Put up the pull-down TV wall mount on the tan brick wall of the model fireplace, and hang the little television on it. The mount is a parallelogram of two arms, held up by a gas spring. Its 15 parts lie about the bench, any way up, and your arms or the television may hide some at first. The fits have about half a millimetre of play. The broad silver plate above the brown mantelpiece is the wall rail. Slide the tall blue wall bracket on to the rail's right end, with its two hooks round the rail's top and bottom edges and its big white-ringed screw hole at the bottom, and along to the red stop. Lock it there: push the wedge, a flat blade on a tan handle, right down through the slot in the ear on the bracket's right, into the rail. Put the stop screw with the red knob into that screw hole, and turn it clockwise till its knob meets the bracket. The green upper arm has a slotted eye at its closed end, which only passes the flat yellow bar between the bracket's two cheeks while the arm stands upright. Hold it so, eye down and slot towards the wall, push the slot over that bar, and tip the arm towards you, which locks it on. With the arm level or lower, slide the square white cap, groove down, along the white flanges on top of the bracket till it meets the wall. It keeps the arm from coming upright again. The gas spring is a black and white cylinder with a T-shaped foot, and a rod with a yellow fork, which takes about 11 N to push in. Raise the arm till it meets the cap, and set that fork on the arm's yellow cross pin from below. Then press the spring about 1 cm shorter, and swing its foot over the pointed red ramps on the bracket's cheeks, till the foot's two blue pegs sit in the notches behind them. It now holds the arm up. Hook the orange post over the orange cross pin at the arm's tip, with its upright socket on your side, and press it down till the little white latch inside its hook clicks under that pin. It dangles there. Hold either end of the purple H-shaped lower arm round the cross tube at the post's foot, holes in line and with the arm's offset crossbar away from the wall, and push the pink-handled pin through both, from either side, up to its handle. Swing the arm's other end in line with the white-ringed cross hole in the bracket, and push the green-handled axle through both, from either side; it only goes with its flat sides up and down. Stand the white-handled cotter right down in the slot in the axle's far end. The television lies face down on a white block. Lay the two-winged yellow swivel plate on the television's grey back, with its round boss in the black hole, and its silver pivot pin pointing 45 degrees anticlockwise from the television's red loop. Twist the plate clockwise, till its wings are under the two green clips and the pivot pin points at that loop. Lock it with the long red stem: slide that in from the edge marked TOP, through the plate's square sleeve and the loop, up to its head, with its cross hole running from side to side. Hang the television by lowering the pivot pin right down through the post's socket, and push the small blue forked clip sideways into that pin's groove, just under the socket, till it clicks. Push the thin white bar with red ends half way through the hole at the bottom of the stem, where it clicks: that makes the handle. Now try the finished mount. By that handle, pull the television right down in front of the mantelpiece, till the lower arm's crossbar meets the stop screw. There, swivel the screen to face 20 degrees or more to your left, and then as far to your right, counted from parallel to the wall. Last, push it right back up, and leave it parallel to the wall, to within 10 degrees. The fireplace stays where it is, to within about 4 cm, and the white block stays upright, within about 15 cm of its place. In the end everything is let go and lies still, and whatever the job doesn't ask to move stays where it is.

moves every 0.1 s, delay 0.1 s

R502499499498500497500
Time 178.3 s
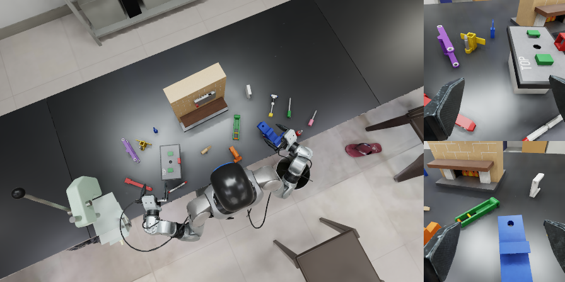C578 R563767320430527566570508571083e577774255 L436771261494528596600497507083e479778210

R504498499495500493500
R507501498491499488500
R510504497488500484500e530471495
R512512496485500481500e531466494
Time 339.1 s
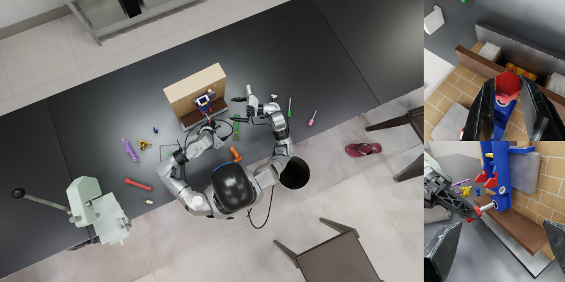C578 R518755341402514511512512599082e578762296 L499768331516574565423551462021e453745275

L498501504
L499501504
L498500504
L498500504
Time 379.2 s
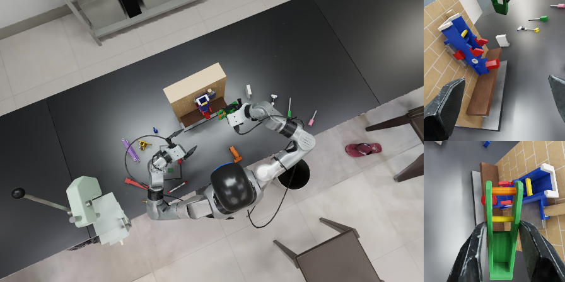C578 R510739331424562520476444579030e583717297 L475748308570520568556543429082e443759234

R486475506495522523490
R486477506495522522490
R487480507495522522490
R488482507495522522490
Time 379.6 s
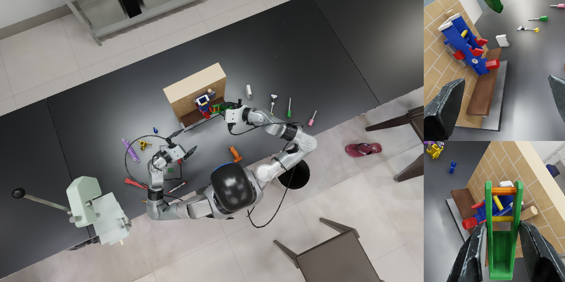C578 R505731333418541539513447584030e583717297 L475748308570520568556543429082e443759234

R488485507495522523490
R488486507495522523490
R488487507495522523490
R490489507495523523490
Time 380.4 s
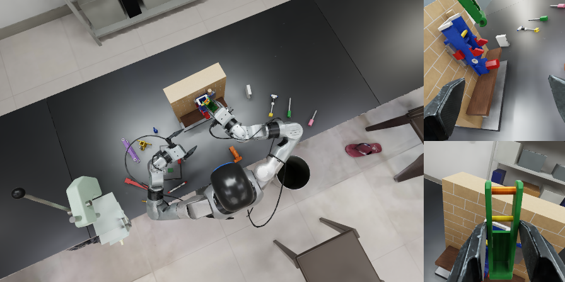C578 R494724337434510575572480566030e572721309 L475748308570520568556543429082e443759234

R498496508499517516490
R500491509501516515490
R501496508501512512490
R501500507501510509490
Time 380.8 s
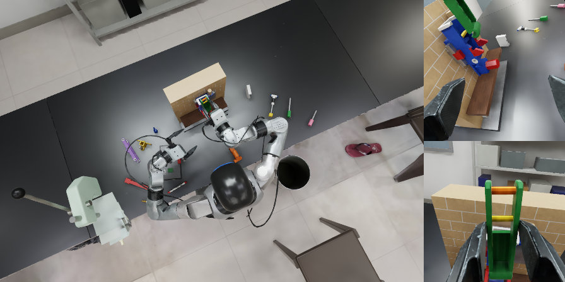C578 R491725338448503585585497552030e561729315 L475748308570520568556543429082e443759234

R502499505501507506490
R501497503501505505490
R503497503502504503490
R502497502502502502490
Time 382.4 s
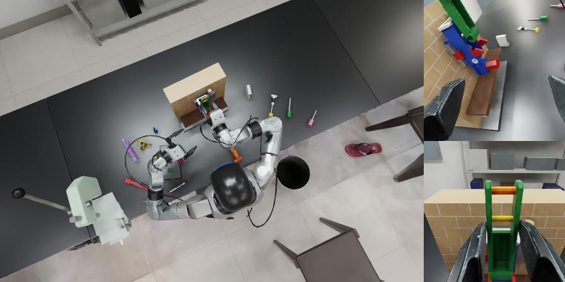C578 R492726340453501588588501547030e558731316 L475748308570520568556543429082e443759234

R501497500
R501498500
hold
hold
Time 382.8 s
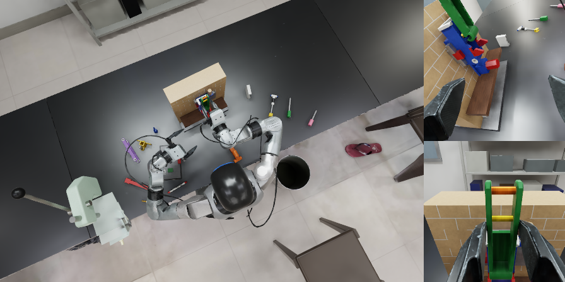C578 R492725340454499589589501546030e558731316 L475748308570520568556543429082e443759234

R502498500501501501490
R503497500502501501490
R502498500
hold
hold
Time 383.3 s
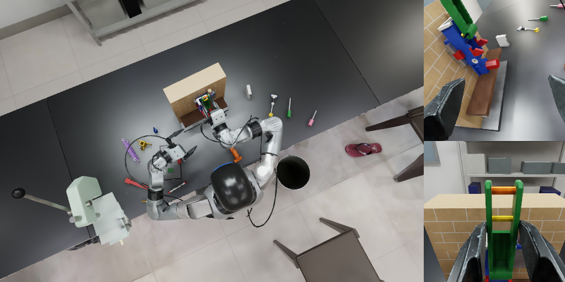C578 R493724340455497589589501545030e558731316 L475748308570520568556543429082e443759234

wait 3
R499500499
R498501499499498500490
R498501499
R498501499
hold
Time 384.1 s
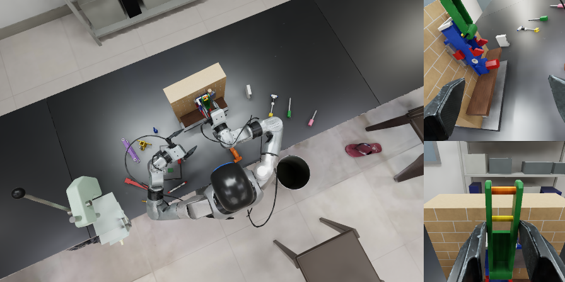C578 R492725340454498589589502546030e558731316 L475748308570520568556543429082e443759234

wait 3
R498501500
R497500502
R497500504
R497500505
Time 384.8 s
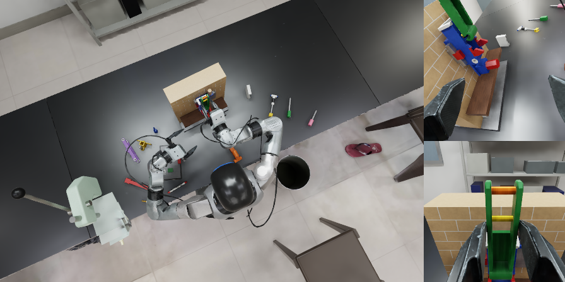C578 R492725340453498588588502547030e558731316 L475748308570520568556543429082e443759234

R498499505
R497499505
R500500500
R500500500
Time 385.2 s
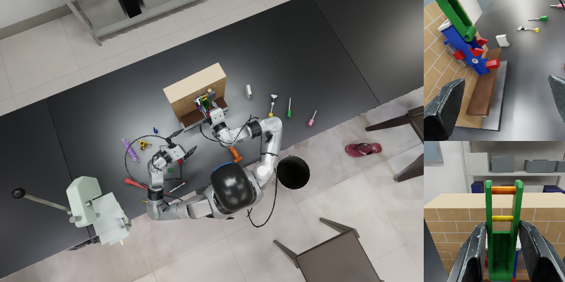C578 R491725341453499588588502547030e558731316 L475748308570520568556543429082e443759234

hold
hold
R502500498
R504500495502500500490
R506500494504501501490
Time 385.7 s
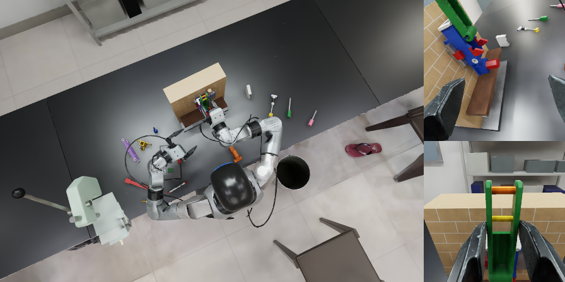C578 R491725341453498588588502547030e558732316 L475748308570520568556543429082e443759234

R506499495505501501490
R504499496504501501490
R503499497503501500490
R502500499
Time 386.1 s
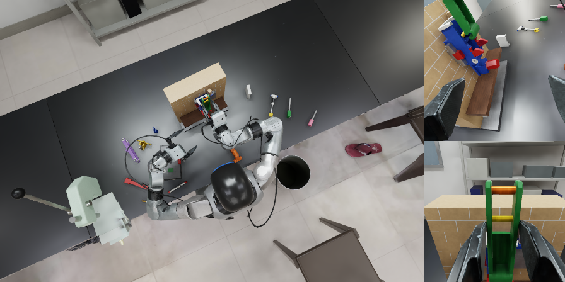C578 R493725339454494588589501546030e559732316 L475748308570520568556543429082e443759234

hold
hold
hold
hold
R500501501e500501500
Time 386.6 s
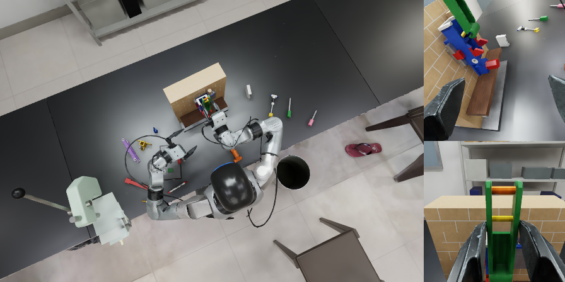C578 R493724339454493589589501546030e559732316 L475748308570520568556543429082e443759234

R498501504e500501500
R496500505e499501500
R496500503e499500500
R498499502
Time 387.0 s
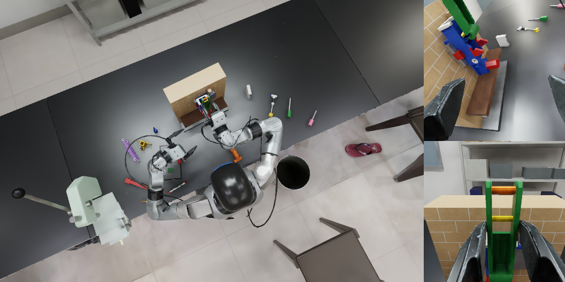C578 R492725339454493589589501546030e558733316 L475748308570520568556543429082e443759234

hold
hold
hold
hold
hold
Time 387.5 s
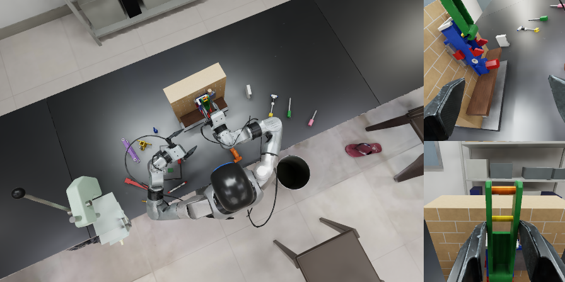C578 R492725339454493588589501546030e558733316 L475748308570520568556543429082e443759234

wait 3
R500501502
R499501504
R499501504
R499501504
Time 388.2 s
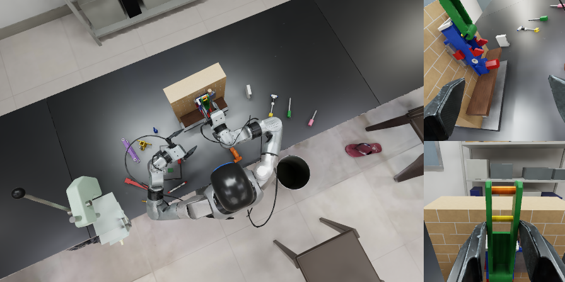C578 R492724340454493588589500546030e558732316 L475748308570520568556543429082e443759234

R498500504500500501490
R498500504
R498500504
R498500504
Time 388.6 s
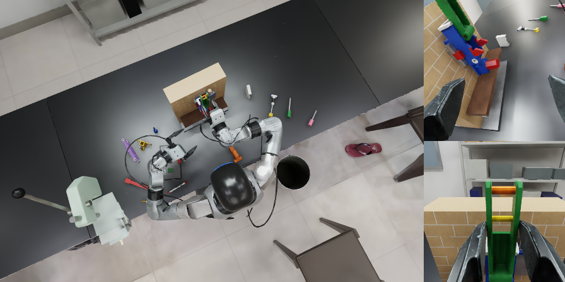C578 R491724342454493588589501546030e558732316 L475748308570520568556543429082e443759234

R497500504
R498500504
R498500504
R497499504
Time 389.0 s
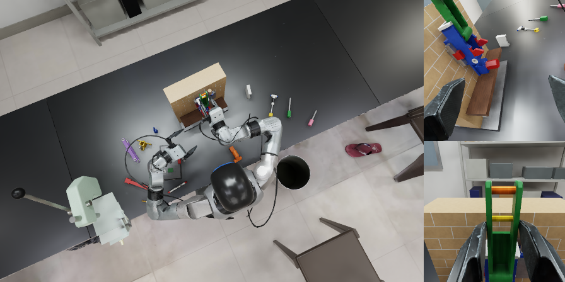C578 R491725343454493588589501546030e558733316 L475748308570520568556543429082e443759234

R497499505
R498499504
R498499502
hold
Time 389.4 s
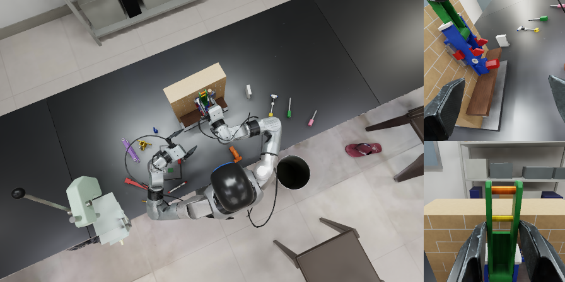C578 R490725344454493588589501546030e557733316 L475748308570520568556543429082e443759234

hold
hold
hold
R501500498504500502507
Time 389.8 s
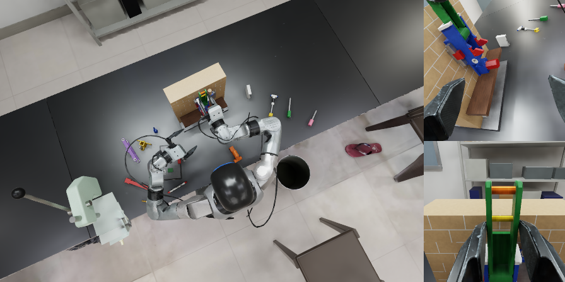C578 R490725345454493589589501546030e557733316 L475748308570520568556543429082e443759234

R502500496506500503500
R504500492510499505500
R505501490513500507500
R507502487516500509500
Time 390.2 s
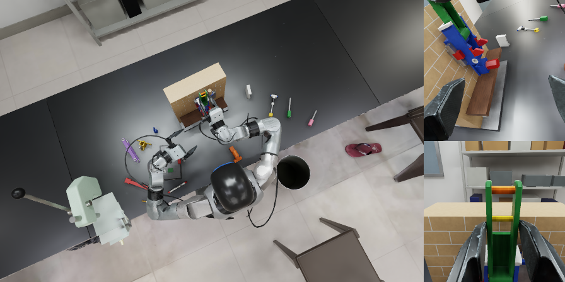C578 R490724344454484588589501546030e558736316 L475748308570520568556543429082e443759234

R508502486518500510500
R508503486518500509500
R507504487518500509500
R506505488515500508500e502529492
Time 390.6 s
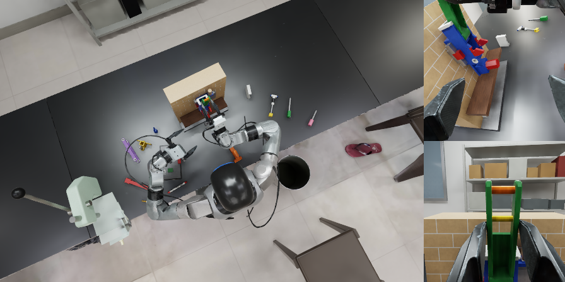C578 R493725339458461582588501547030e559744314 L475748308570520568556543429082e443759234

R506505490514500507500e502528491
R506507490505501502500
R506509489498500498500
R505511489494500497500
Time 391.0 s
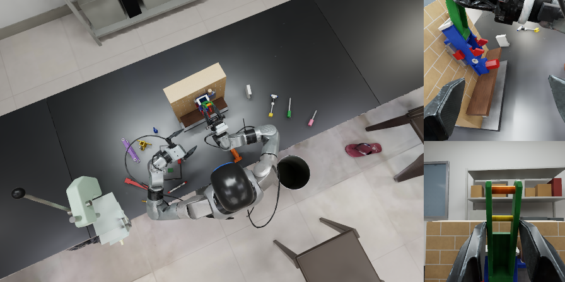C578 R494726336461447575588501547030e559751312 L475748308570520568556543429082e443759234

R506513489492500497500e506513493
R506515490491500496500e506516491
R505514491491500496500
R504514492492499495500
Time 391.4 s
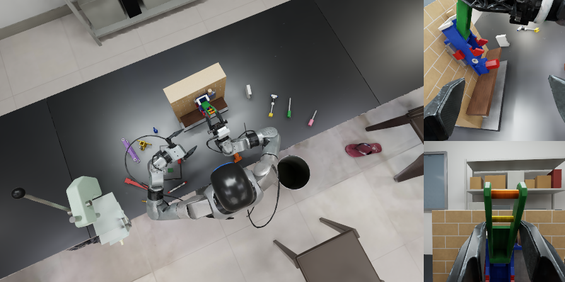C578 R496730332459454579589501546030e561754310 L475748308570520568556543429082e443759234

R504516492491499496500
R504516492491499496500e504514491
R503519493491500495500e503517489
R503519494491500495500
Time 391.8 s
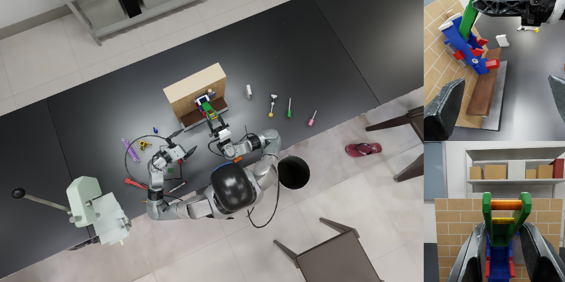C578 R497734330458462582589501546030e562757309 L475748308570520568556543429082e443759234

R502517494492500495500
R502520495491499495500
R502522496490499495500
R501522496490499495500e504515488
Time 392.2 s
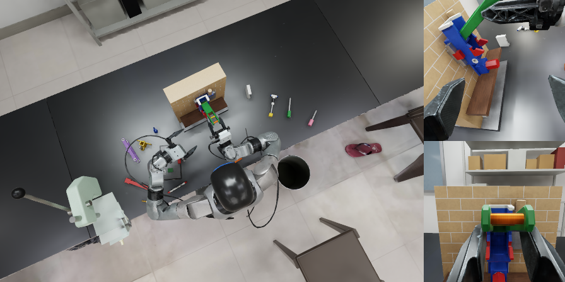C578 R498738329457469585589501546030e562760306 L475748308570520568556543429082e443759234

R500523497490500494500e502516487
R500523499490500494500
R500519499492499495500
R499523500490499494500
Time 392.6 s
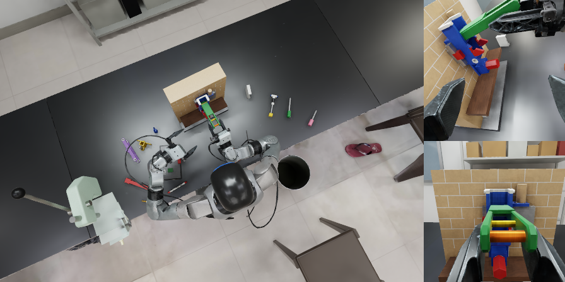C578 R498743329456478587589502546030e563764303 L475748308570520568556543429082e443759234

R498525501489499493500
R499523501490499494500e501510491
R498523502490499494500e501511490
R498522503490500494500
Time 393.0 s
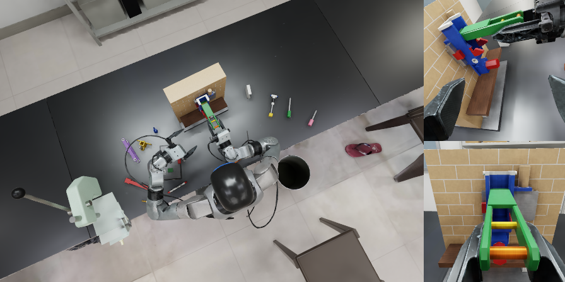C578 R498749330455488588589501546030e563765302 L475748308570520568556543429082e443759234

R497519503491500494500
R497518504492500495500
R497516504493499496500
R498514504493499496500
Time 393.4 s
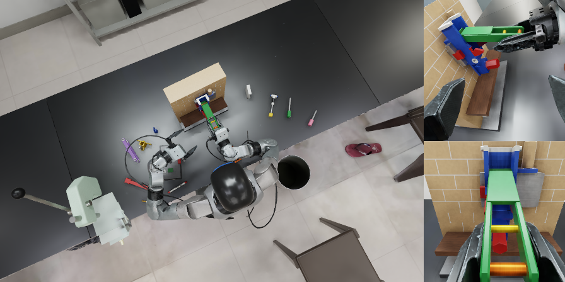C578 R496754332455498589589500545030e562767301 L475748308570520568556543429082e443759234

R498512503493499497500
R499509502495499498500e498505496
R498508502496500498500e498506495
R498507502496500498500
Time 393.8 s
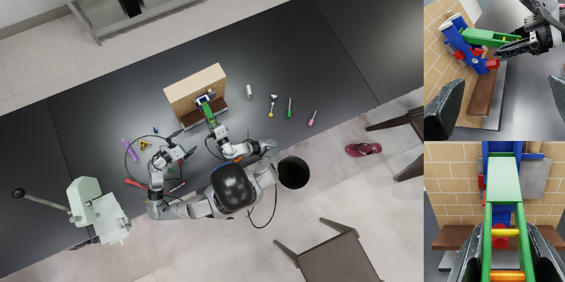C578 R496757334454504589589501546030e562767301 L475748308570520568556543429082e443759234

R498507502496500497500
R498506501496499498500
R498505501496499499500
R498505501496499499500
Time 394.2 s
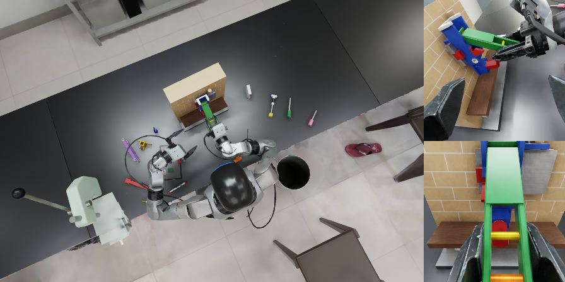C578 R495759335455509589589500545030e561768301 L475748308570520568556543429082e443759234

R498505502496499499500
R499503501497499499500
R498503500
R498502501497500499500e496504498
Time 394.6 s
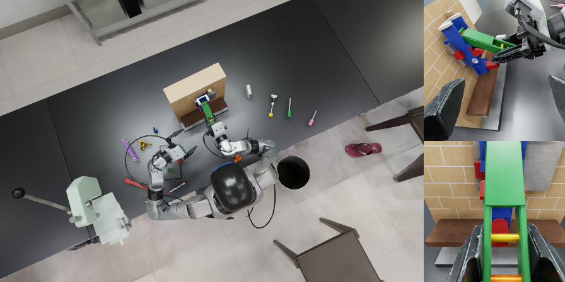C578 R494761336455512588589500546030e560768301 L475748308570520568556543429082e443759234

R498503502497500499500
R498503502497499499500
R498502502497499499500
R498502502496499499500
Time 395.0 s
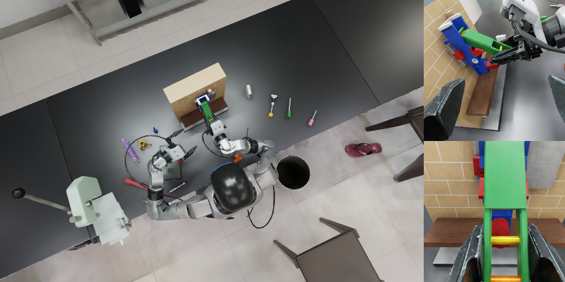C578 R494762337455515588589500545030e559768301 L475748308570520568556543429082e443759234

hold
hold
R499499498
R499499497
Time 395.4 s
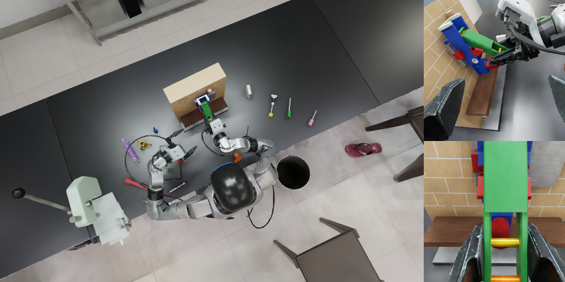C578 R493763338455518587589500546030e559768301 L475748308570520568556543429082e443759234

R500499498
R500499498
R500499498
R500499498
R500499498
R500499498
R500499498
R500499498
R500499498
R500499498
hold
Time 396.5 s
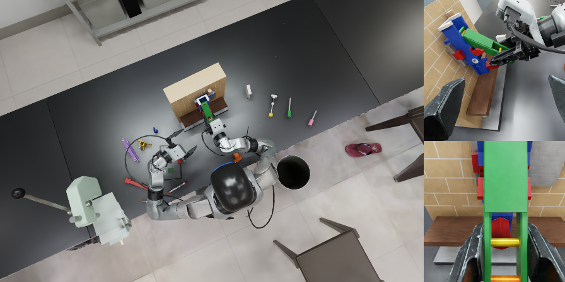C578 R493762338455519587589500546030e559768301 L475748308570520568556543429082e443759234

hold
hold
hold
R499500500501500500490
hold
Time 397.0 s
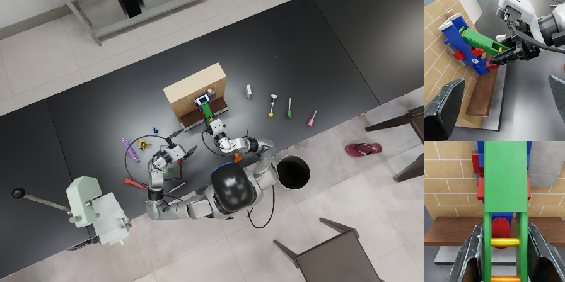C578 R493762338455518587589500546030e559768301 L475748308570520568556543429082e443759234

R499500500501500500514
R499500500500500500513
R499501499500500500508
hold
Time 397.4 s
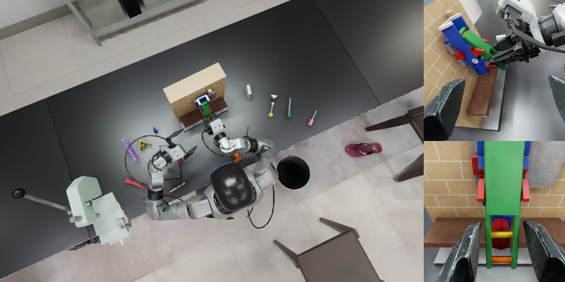C578 R493762338455518588589500546041e559768301 L475748308570520568556543429082e443759234

hold
hold
hold
hold
hold
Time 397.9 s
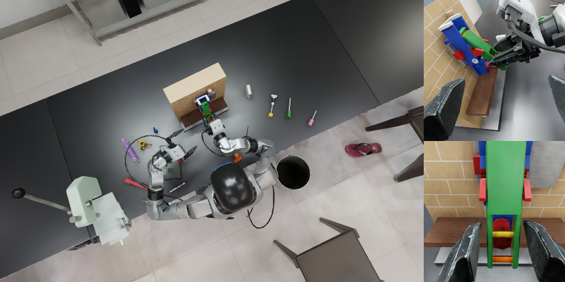C578 R493762338455518587589500546041e558768301 L475748308570520568556543429082e443759234

hold
R503495494
R505489487499500500500
R513490479497500499500
R522493477497501499500
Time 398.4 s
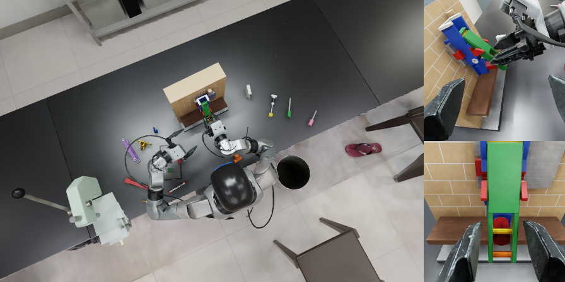C578 R494760335456518588589500545041e559768301 L475748308570520568556543429082e443759234

R533511487496502498500
R540526498495504498500
R545533509495506499500
R545530513496506500500
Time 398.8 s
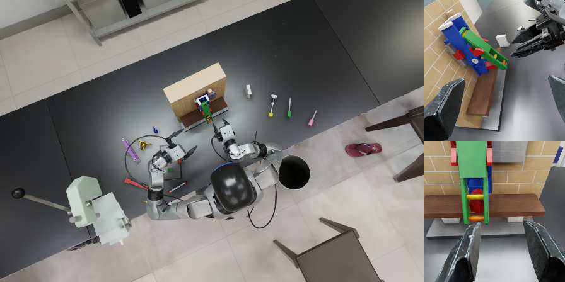C578 R507767331461526588591500541041e569768295 L475748308570520568556543429082e443759234

R545529520496506500494
R544530526495507500494
R542530534495508500500
R541530539495508499500
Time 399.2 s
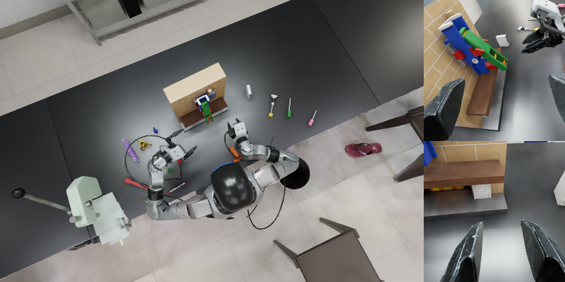C578 R525781339470535589595501532036e584764285 L475748308570520568556543429082e443759234

R539529545494508498500
R538530547493509498500
R534524548493509498500
R531518547493508498500
